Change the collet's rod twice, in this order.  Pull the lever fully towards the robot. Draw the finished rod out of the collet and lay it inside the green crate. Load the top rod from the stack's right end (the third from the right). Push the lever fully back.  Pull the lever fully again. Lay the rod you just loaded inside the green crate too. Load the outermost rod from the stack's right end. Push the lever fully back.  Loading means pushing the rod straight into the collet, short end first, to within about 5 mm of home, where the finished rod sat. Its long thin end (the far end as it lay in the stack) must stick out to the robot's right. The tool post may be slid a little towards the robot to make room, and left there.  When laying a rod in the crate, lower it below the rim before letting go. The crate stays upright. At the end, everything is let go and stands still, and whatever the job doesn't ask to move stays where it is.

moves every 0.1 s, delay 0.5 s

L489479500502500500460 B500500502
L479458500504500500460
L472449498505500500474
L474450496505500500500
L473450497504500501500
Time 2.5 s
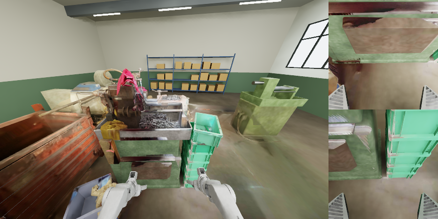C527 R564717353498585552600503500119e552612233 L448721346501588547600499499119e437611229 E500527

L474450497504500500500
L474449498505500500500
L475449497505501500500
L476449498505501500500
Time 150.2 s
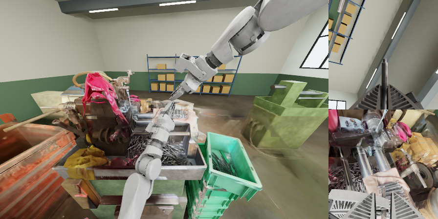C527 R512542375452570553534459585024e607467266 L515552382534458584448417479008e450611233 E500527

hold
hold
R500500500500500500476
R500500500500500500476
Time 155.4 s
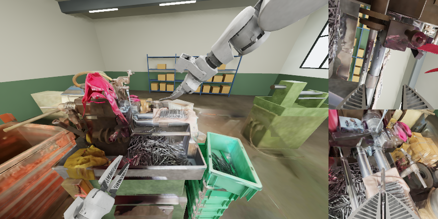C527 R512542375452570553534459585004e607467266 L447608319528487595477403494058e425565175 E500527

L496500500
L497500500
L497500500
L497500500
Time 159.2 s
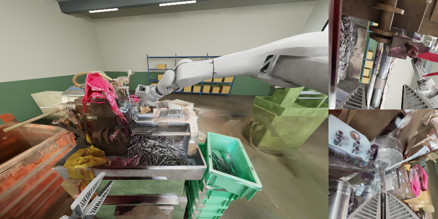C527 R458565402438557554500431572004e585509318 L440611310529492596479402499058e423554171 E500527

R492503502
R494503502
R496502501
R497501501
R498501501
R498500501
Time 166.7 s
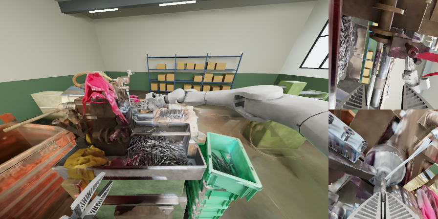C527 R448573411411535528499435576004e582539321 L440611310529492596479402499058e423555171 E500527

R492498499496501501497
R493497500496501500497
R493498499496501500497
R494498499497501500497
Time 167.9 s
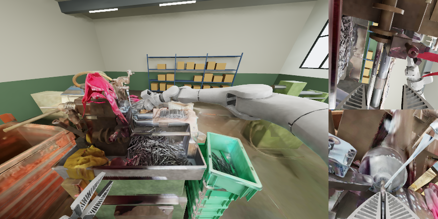C527 R442574411412539526502447585004e575539323 L440611310529492596479402499058e423555171 E500527

R495496500498500501497
R496496500
R495496500498500501497
R495496500498500500497
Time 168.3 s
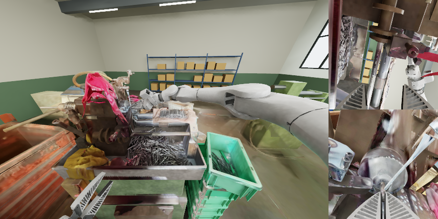C527 R441574411413541526502450587004e573538323 L440611310529492596479402499058e423555171 E500527

R495496500498499500497
R497496500
R498496500
R498496500
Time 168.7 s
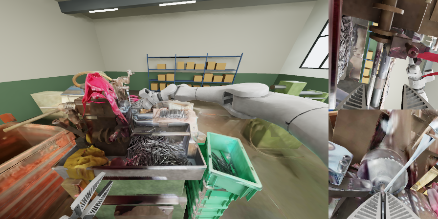C527 R440574411413542525502452588004e571538323 L440611310529492596479402499058e423555171 E500527

R498496500
R498496500
R499497499
R499497499
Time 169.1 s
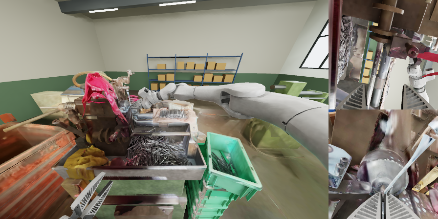C527 R439574411413543524501454589004e569538323 L440611310529492596479402499058e423555171 E500527

R499497500
R499497500
R499497500500500501514
R499498500500500501510
R499498499500500500508
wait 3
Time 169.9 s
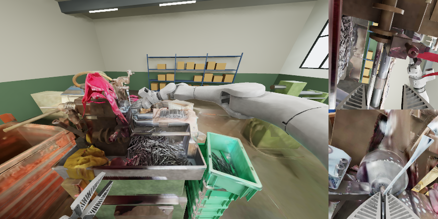C527 R439573411413543524502454589006e569538323 L440611310529492596479402499058e423555171 E500527

hold
hold
R512489494498499502500
R524476487497497504500
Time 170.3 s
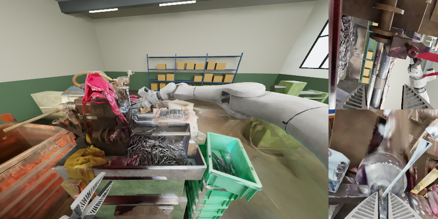C527 R438572411412542524502454589013e570537323 L440611310529492596479402499058e423555171 E500527

R531467485497496505500
R533466487497496505500
R520479494498498503500
R508491500
R500498499
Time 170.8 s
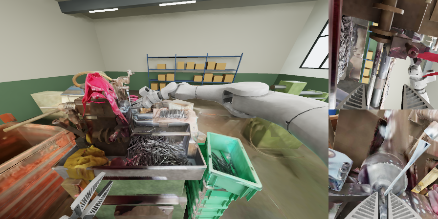C527 R442569408411541521501456590013e574536323 L440611310529492596479402499058e423554171 E500527

hold
hold
hold
hold
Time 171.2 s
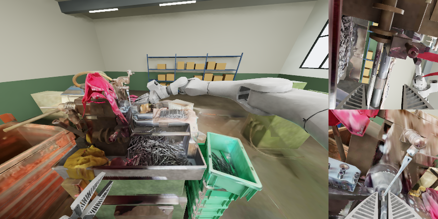C527 R450561405409538517500459591013e582534322 L440611310529492596479402499058e423554171 E500527

L499501502500501503500e499501500
L494504508500504512500e494502503
L487506517501507525500e488505507
L475505527503509537500e482508511
L457502536504509546500e478509515
L437492544506506552500e476509517
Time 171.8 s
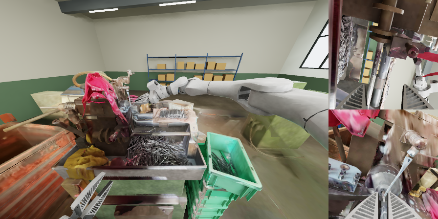C527 R450561405409538517500459591013e582534322 L439611310529493595480402499058e422555172 E500527

L419475549508502556500e477508518
L406454551509498557500e479508518
L402432548510495554500e481507517
L408416540512493549500e483506516
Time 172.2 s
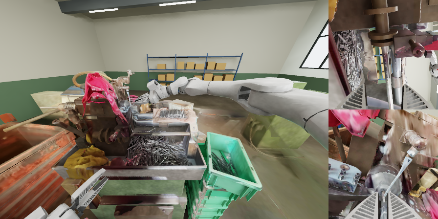C527 R450561405409538517500459591013e582534322 L428615319539509592529404497058e417556175 E500527

L423412529512492541500e487505513
L444422518510492531500e491504510
L468448510506495519500e494503506
L489477505503498508500e497502503
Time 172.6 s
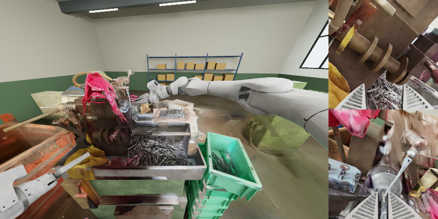C527 R450561405409538517500459591013e582534322 L389599337522525594589455491058e409558181 E500527

L499493503
L501498501
hold
hold
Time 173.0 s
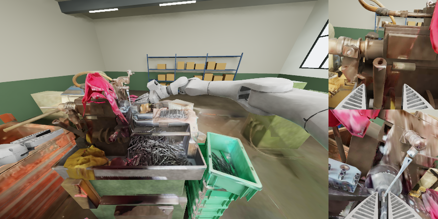C527 R450561405409538517500459591013e582534322 L364570345502518598600499498058e405560185 E500527

L500502515e490502510
L500507541e474506529
L500506548e471506534
L501499528e483502521
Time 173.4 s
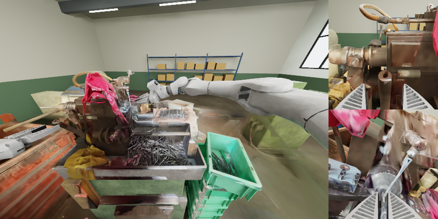C527 R450561405409538517500459591013e582534322 L364568345501517599600501499058e403560187 E500527

L499497508
L498499501
hold
hold
hold
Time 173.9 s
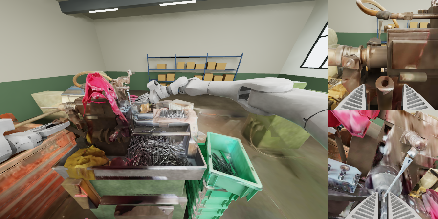C527 R450561405409538517500459591013e582534322 L365571359502517599600501498058e398561193 E500527

hold
L499500500500500500460
L499500500500500500460
L500500500500500500460
L499500500500500500471
L499500500500500500471
L499500500500500500471
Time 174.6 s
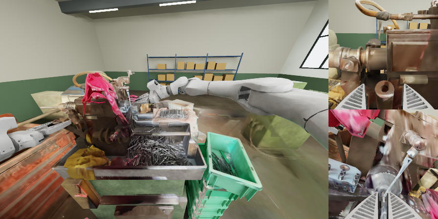C527 R450561405409538517500459591013e582534322 L364571359501517599600501499040e397561195 E500527

hold
hold
hold
hold
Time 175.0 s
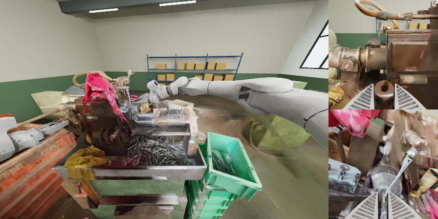C527 R450561405409538517500459591013e582534322 L364571359502517599600501498030e395560196 E500527

L499498505496500500490
L499496510493500500490
L499495513491500500490
L499495513492500500490
L499497508495500500490
L499498507495500500490
L499498508494499500490
L499498509494499501490
L499498508495500501490
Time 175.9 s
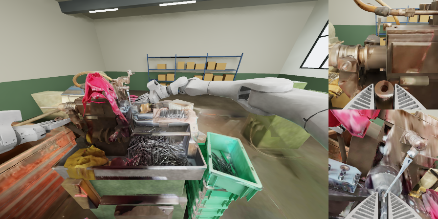C527 R450561405409538517500459591013e582534322 L364569364502527596600501498030e391556200 E500527

L499498508495500500490
L499498507495500500490
L499499505496500500490
L499499505497500500490
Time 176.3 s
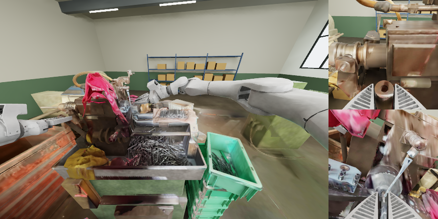C527 R450561405409538517500459591013e582534322 L364568367502534594600501498030e387551205 E500527

L499499505497500500490
L499499505497500500490
L498500504497499500490
L498500503
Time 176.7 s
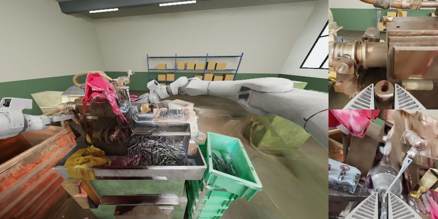C527 R450561405409538517500459591013e582534322 L364568370502540592600501498030e384546210 E500527

L499500503498500500490
L499500503497500500490
L499500502
L498500502
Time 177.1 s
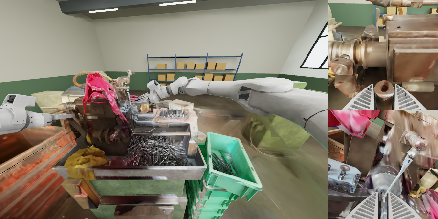C527 R450561405409538517500459591013e582534322 L365568372502543590600501498030e382544214 E500527

L498500502498500500490
L499500502
L499500502498499500490
L498500502
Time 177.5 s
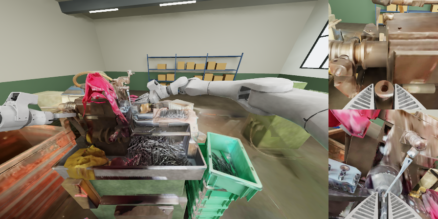C527 R450561405409538517500459591013e582534322 L365568373502546589600501497030e381542216 E500527

L498500502498500500490
L499500501
L499500501498500500490
L498500502
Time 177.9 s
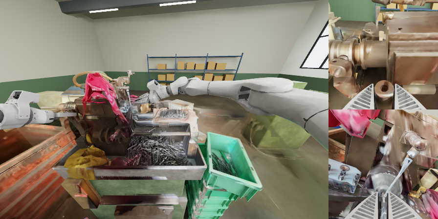C527 R450561405409538517500459591013e582534322 L365567374502547588600500498030e380540218 E500527

L498500502498499500490
hold
L498500500
L497500500
